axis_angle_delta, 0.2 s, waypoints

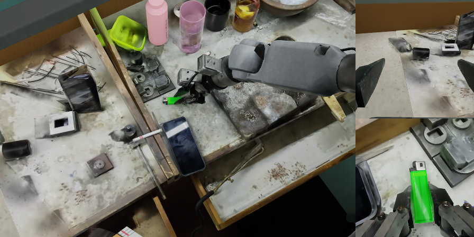R 607 -209 18, 33 48 -81, 88 -47 7, 22. L 421 346 211, 94 -23 -27, -23 -97 2, 88. Camera 174 36 1046, 34 -19 -92, -50 -87 0

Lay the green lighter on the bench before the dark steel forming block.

right position: -0.1 0.0 -0.2; rotation: -0.70 0.71 -0.08 0.2; gripper: 0.0
